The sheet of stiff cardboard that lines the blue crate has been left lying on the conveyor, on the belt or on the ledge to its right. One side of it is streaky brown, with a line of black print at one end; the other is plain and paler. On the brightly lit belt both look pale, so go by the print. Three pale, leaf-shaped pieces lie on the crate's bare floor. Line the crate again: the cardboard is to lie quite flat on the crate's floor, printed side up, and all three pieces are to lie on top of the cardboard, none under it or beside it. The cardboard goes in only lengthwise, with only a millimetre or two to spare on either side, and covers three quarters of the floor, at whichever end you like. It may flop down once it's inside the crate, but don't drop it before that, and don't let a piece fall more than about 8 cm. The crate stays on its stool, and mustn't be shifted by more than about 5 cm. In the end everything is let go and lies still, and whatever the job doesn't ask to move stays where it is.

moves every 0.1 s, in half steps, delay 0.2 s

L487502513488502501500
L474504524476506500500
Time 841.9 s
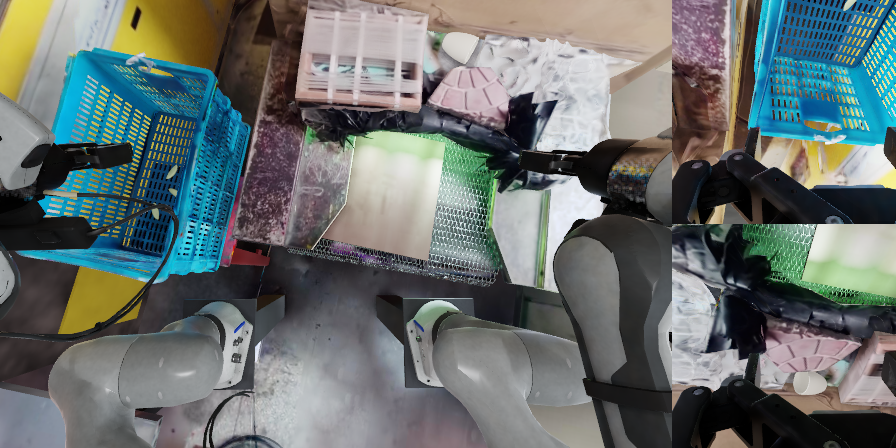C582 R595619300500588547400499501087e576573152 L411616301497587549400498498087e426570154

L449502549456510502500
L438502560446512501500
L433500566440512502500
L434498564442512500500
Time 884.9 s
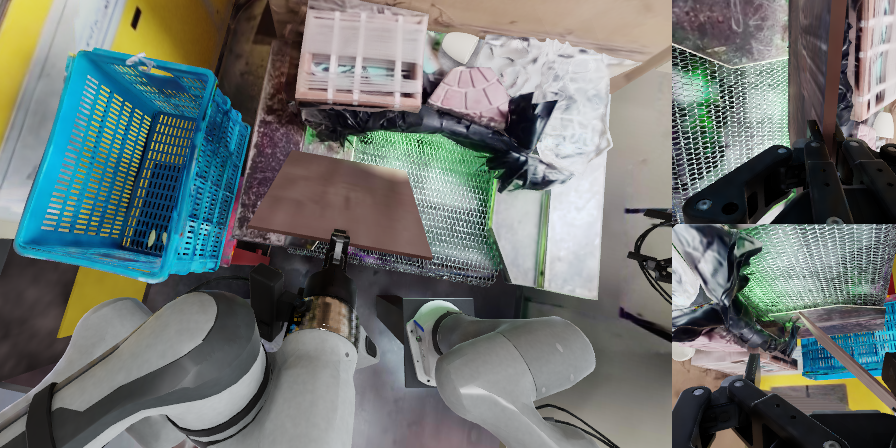C582 R647638271430560539451500413087e621598149 L500622272511580559509440580009e390563178

L422424559464466495491
L420424563463466492491
L413416566461468492491
L414416564461468490491
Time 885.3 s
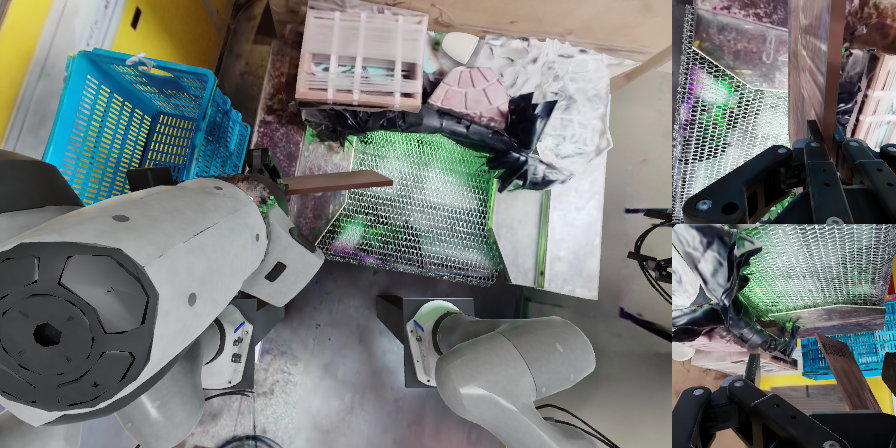C582 R647638271430560539451500413087e621598149 L481603285507594533483468593009e388561184

L418418564463466492491
L416418564463466492491
L416416562461468492491
L414414564461468490491
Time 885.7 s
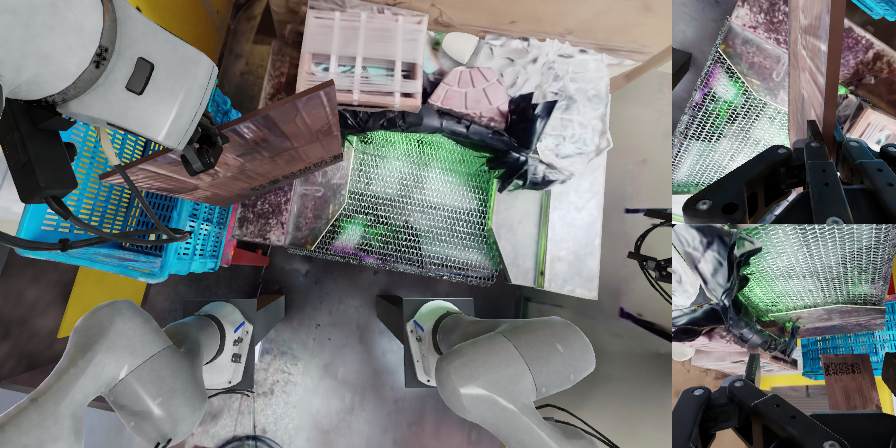C582 R647638271430560539451500413087e621598149 L463587298510599508459497591009e398553195

L410420562461466490491
L404424557459466490491
L401438549465462491491
L403450545471458493491
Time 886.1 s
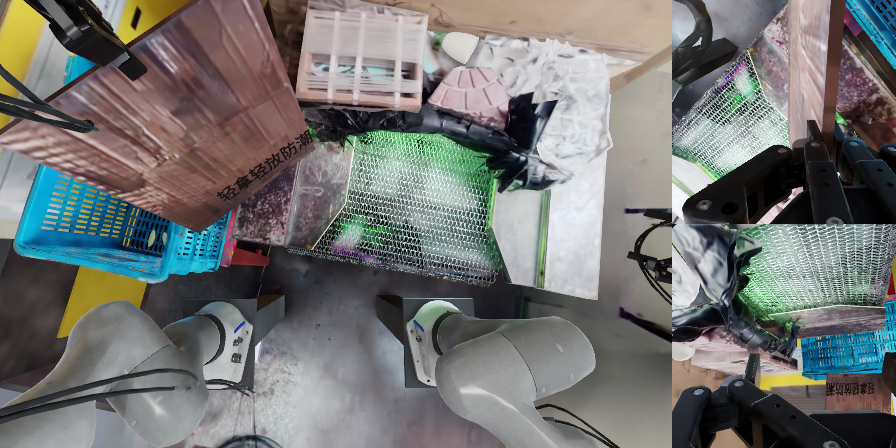C582 R647638271430560539451500413087e621598149 L444571310519597483438525575009e412548214

L425468529486452497491
L440480520500448502491
L451486509506444505491
L443492509504444504491
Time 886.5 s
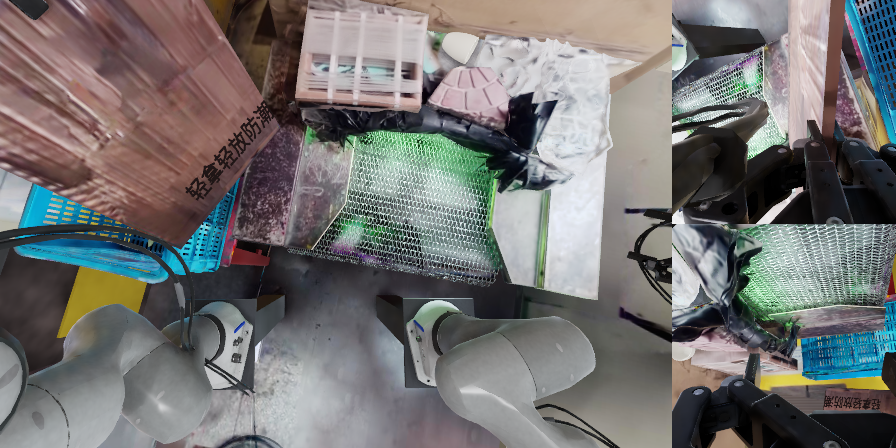C582 R647638271430560539451500413087e621598149 L428564318528594481418534546009e420548228

L443500513504444504491
L445502513505444507491
L441504506506444505491
L437506504504444504491
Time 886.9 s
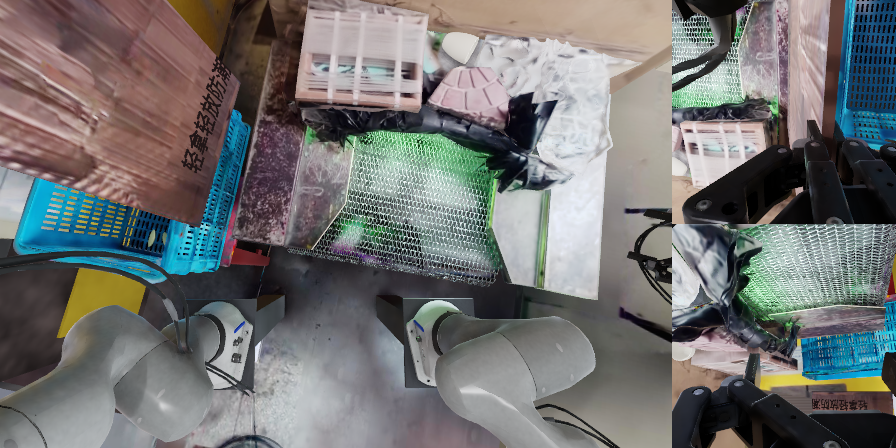C582 R647638271430560539451500413087e621598149 L414562320530595499405530505009e413547218

L439510508503444506491
L441508508503444506491
L439506504505444507491
L436508502505444507491
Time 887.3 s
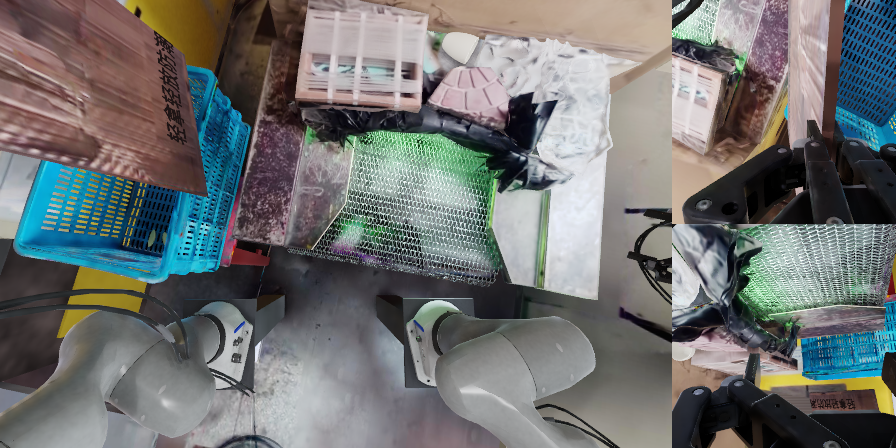C582 R647638271430560539451500413087e621598149 L401563322525596513410528466009e410548208

L437508504505444507491e512500463
L437510506504444504491e517500471
L437510506503444506491
L439508504503446506491
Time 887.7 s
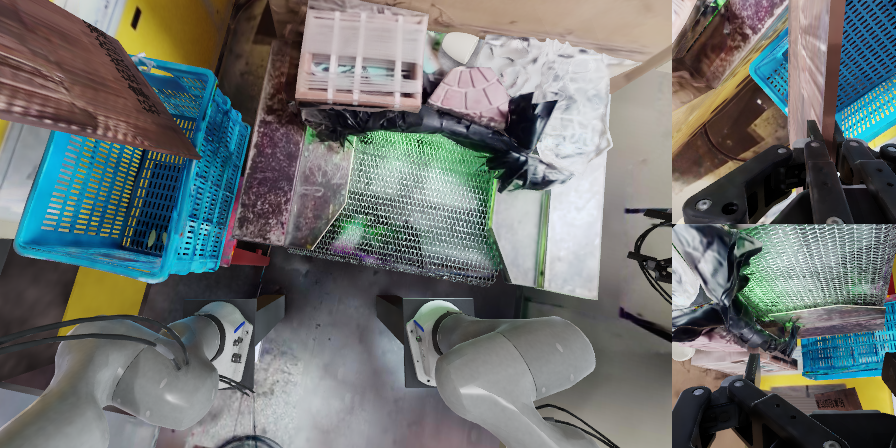C582 R647638271430560539451500413087e621598149 L390564322516596524427528437009e410548202

L458504502504460504491
L468504501502474504491
L486502501500488502491
L492500501
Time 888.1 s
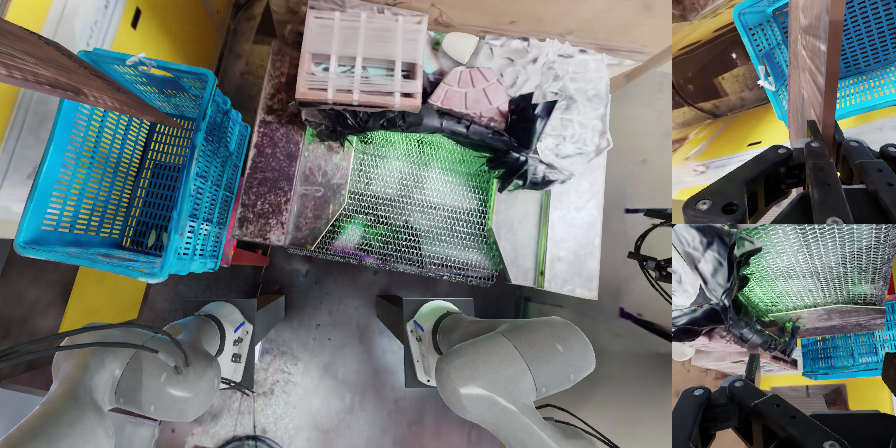C582 R647638271430560539451500413087e621598149 L381565323506596529448528419009e412548199

L494500499
L494500499
L496500500
L496500500
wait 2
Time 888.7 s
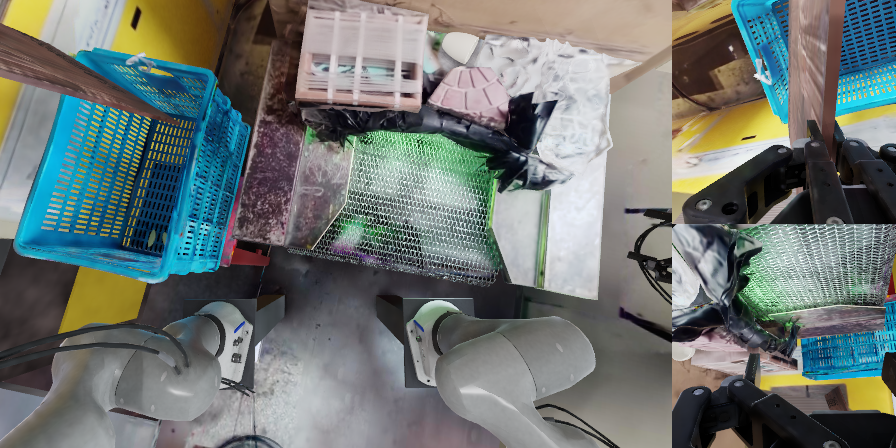C582 R647638271430560539451500413087e621598149 L380565323505596529449527419009e412548199

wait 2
L500518500502500500491
L500538500
L502570500506500501491
L502584500508498501491
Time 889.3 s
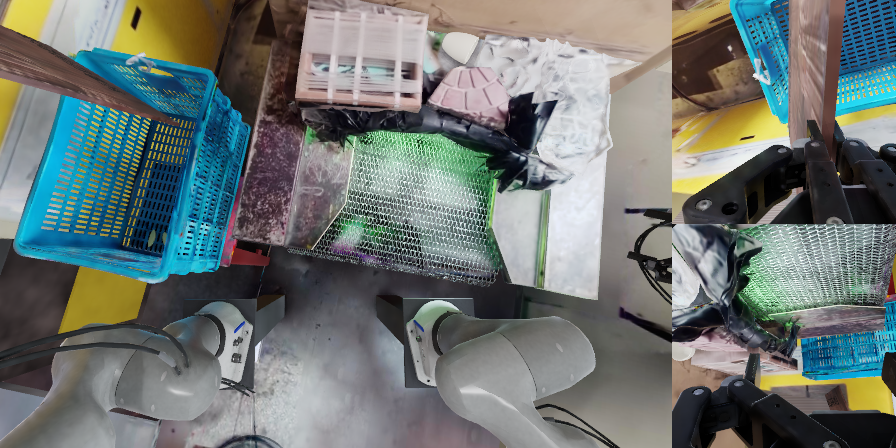C582 R647638271430560539451500413087e621598149 L380568323505596529449527419009e412549197

L504592498508498501491
L502592498508500501491
L502590500508500501491
L502590500508498501491
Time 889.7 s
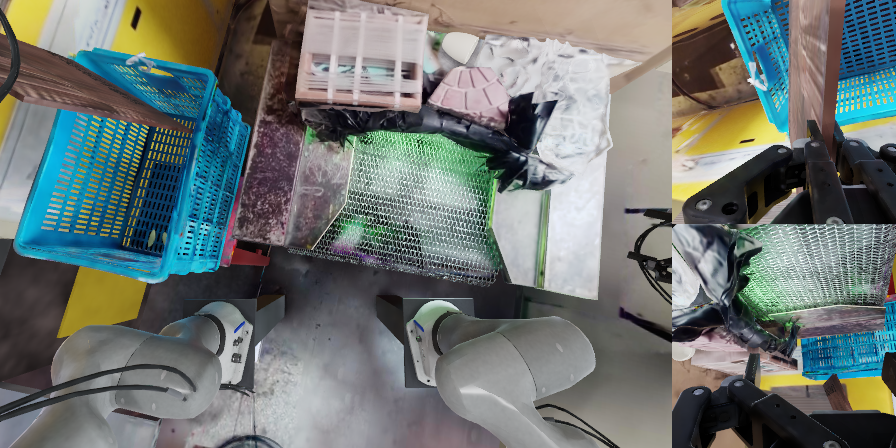C582 R647638271430560539451500413087e621598149 L380586323505594533449531420009e410551189

L502596496508496499491
L502600496510496497491
L503606494512496497491
L500604496512494497491
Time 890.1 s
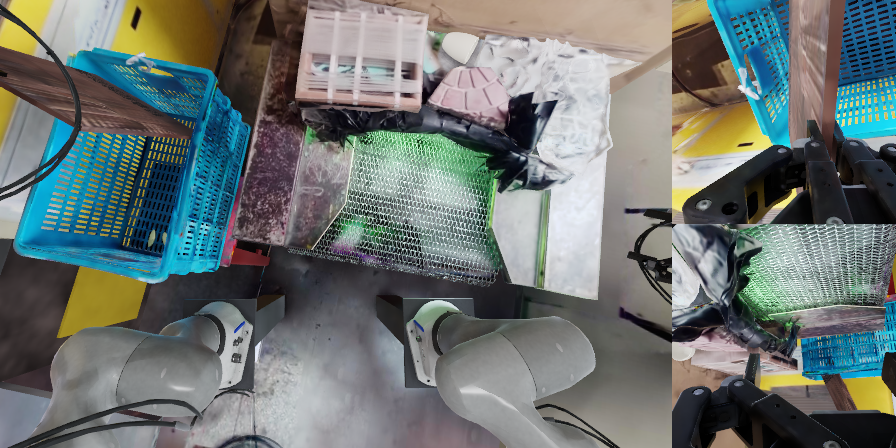C582 R647638271430560539451500413087e621598149 L381609322506592539452537420009e410553182

L502602496510494497491
L502602498510494497491
L502588498509488493491
L502578500507482489491
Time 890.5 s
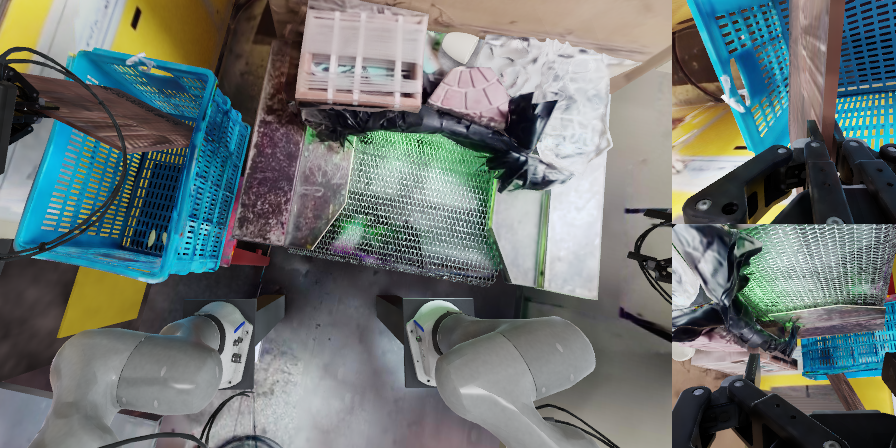C582 R647638271430560539451500413087e621598149 L381628321506589544456542421009e409554179

L504568502506480484491e506490523
L506570505507478485491e503488528
L504572502507478487491
L506570503507478487491
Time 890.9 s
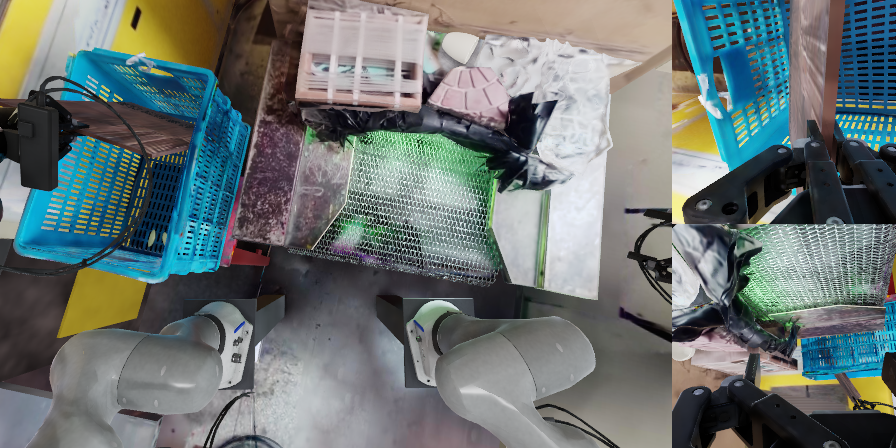C582 R647638271430560539451500413087e621598149 L380643321508587549474549417009e409553182

L506562503509488489491
L506556505511496495491
L506552503510500497491
L506552501510500499491
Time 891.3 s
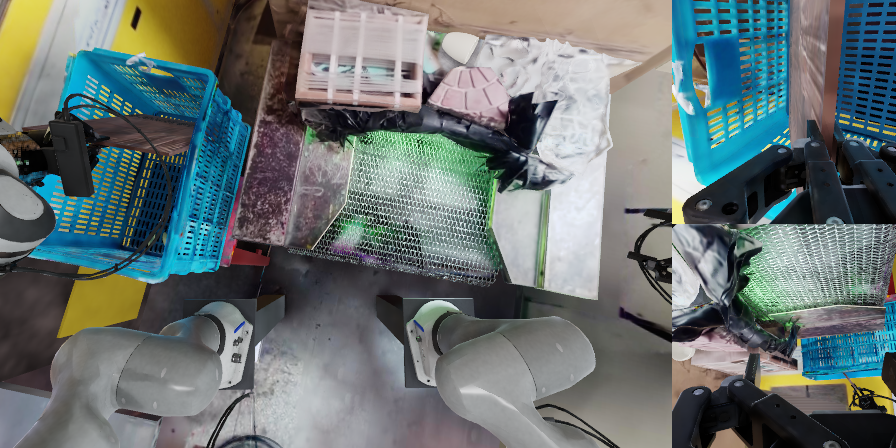C582 R647638271430560539451500413087e621598149 L381656321509584554486555418009e405552188

L506550501512502497491
L506552501512502497491
L506544501510502497491
L506534501508500499491
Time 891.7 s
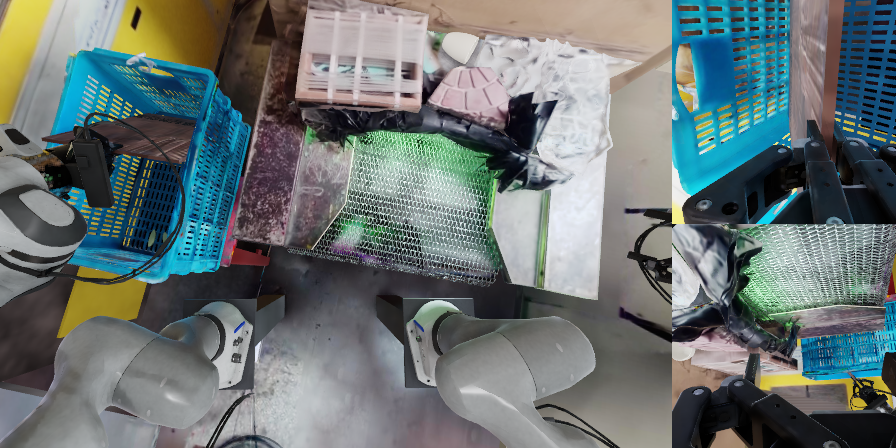C582 R647638271430560539451500413087e621598149 L381668321510579561486561422009e396554193

L506522501
L506516501
L506506503
L506502501
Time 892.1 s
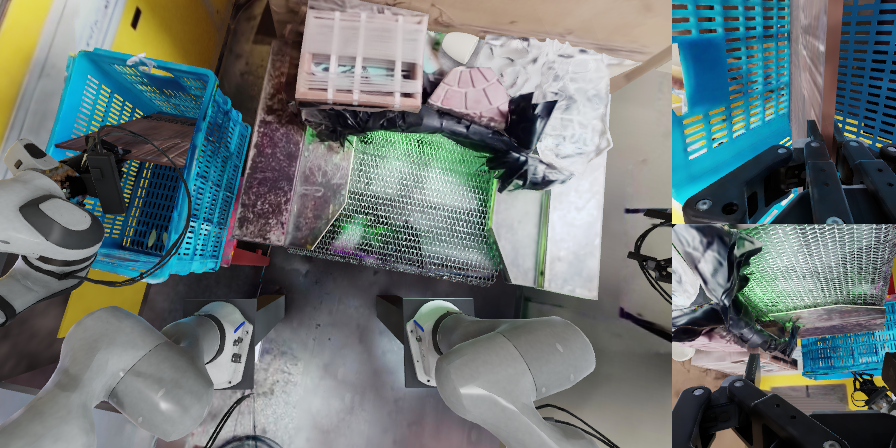C582 R647638271430560539451500413087e621598149 L381672321510577563487563424009e389557195

L506500501
L506500501
L506500501
L506500501
L506500501
L506500501
L506500501
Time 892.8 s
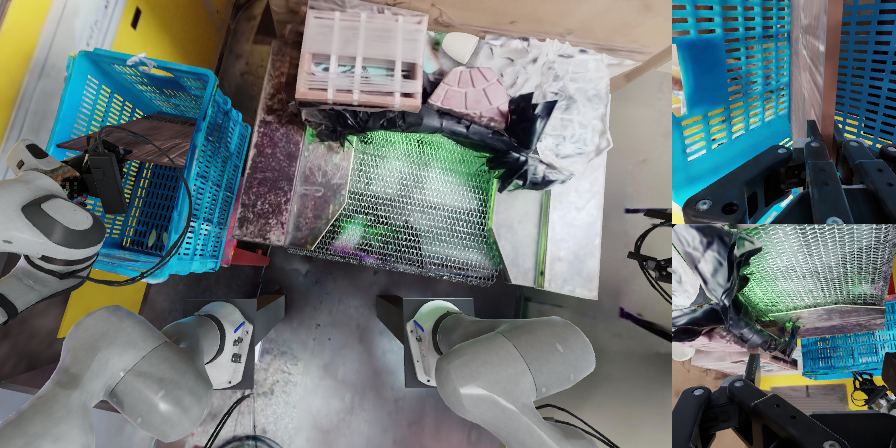C582 R647638271430560539451500413087e621598149 L381672321510577563487564424009e389557196

hold
hold
hold
L502500500502500500540
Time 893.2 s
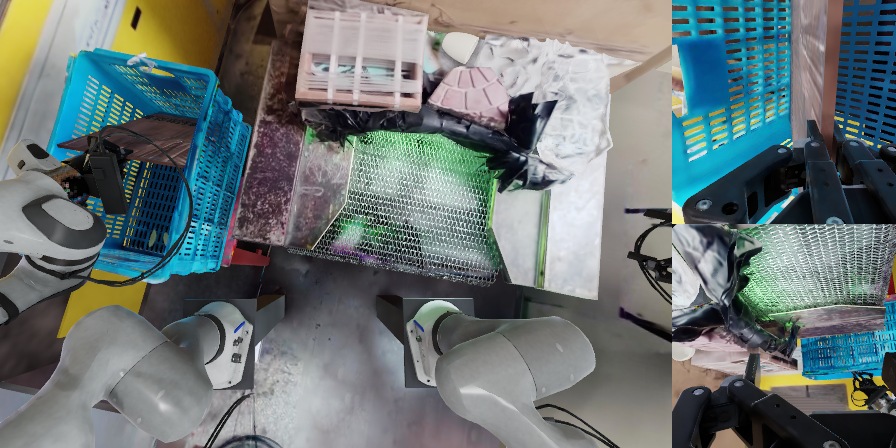C582 R647638271430560539451500413087e621598149 L381672321510577563487564424009e388557196

L502500500502500500540
L500500500500500500539
L490500499500500500530
L494500499500500500520
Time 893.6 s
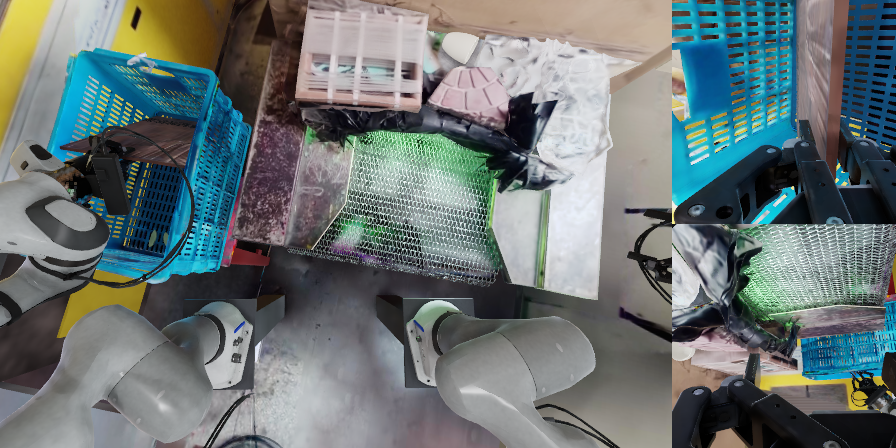C582 R647638271430560539451500413087e621598149 L382672321511577563487564425029e388557195

L498500500500500500511
hold
hold
hold
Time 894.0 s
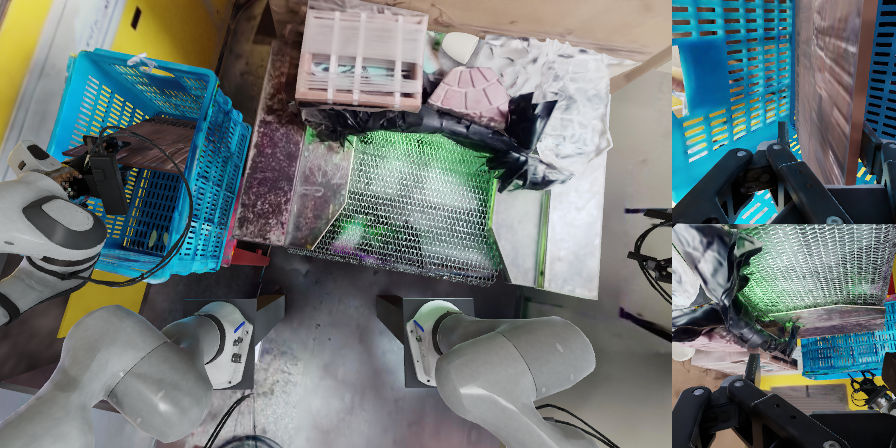C582 R647638271430560539451500413087e621598149 L381672321511577563487564424050e388557195

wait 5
L499490490
L496478482
L497470472
L497468470
L500472476
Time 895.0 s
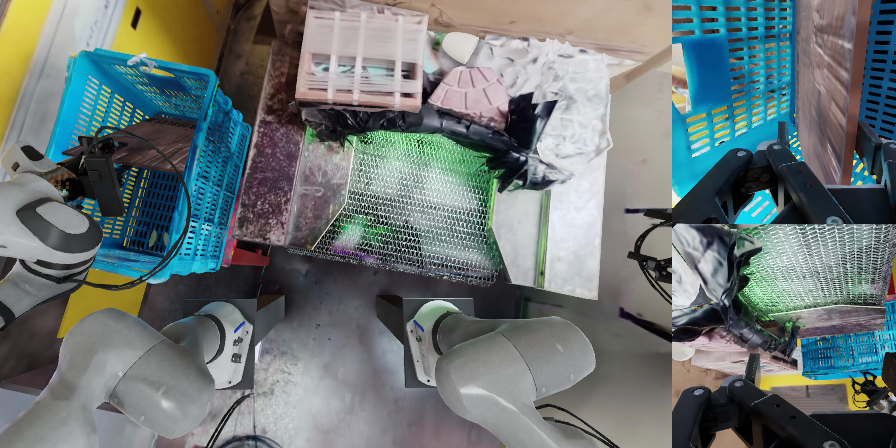C582 R647638271430560539451500413087e621598149 L380669318510577563487564424050e392557190

L500478480
L503490490
L502498496
hold
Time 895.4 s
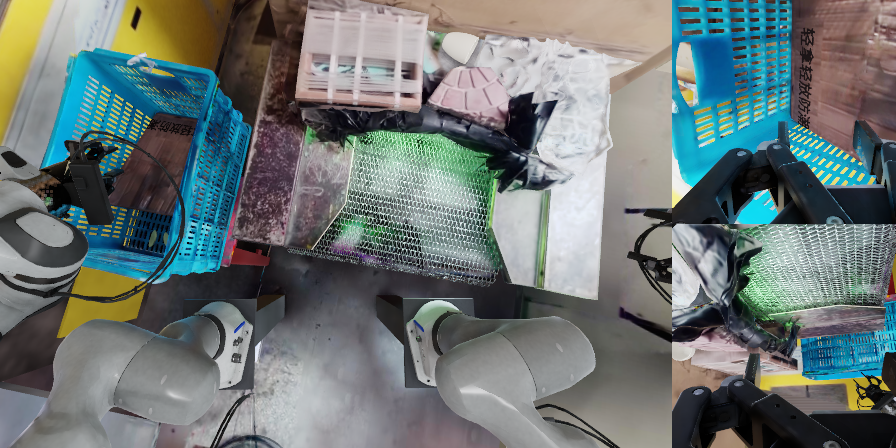C582 R647638271430560539451500413087e621598149 L380664314510577563487564424050e397557182

hold
hold
hold
L498504500498502502500e501496506
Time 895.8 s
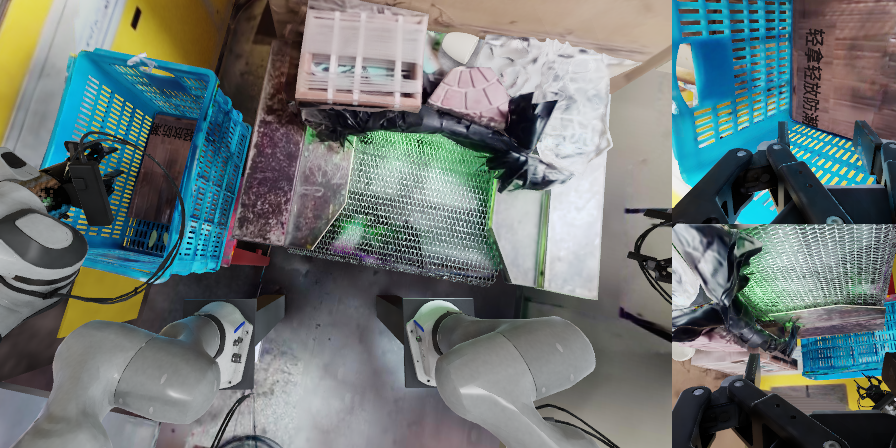C582 R647638271430560539451500413087e621598149 L380664314511577563487564424050e398556183

L490512497493508509500e512488521
L480526494484518521500e526474545
L473538489475524528500e540464568
L469550485469532529500e548462589
L468560479463540531500e550466605
